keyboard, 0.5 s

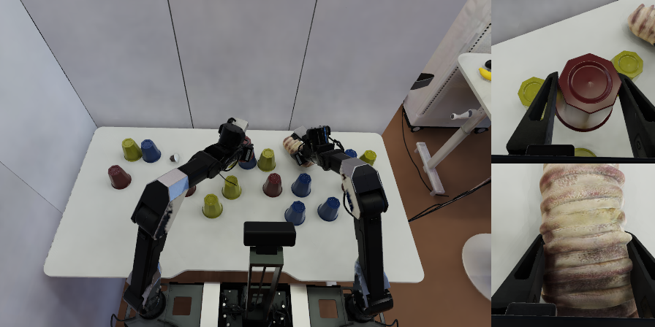R 226 926 671, -26 72 64, 85 -14 51, 62. L 10 795 607, 36 55 75, 90 0 -43, 52. Camera 962, 2 83 55, 100 -2 0

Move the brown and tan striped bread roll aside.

R> a10 f11 s7 e6 x22 L> d37 f10 w23 e1 x12
